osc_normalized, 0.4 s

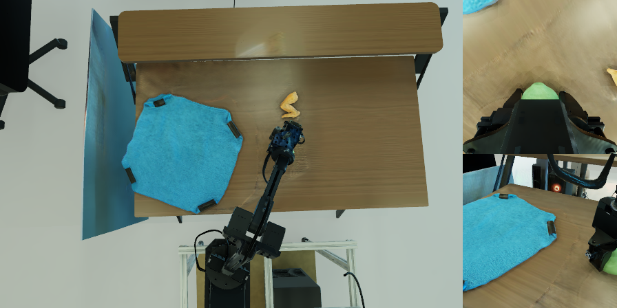R 311 -138 19, -1 1 -100, 86 -52 -2, 41. Camera 172 0 923, 12 -1 -99, 1 -100 1

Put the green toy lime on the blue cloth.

[0.008, 0.047, 0.217, -0.003, -0.022, 0.008, 1.00]
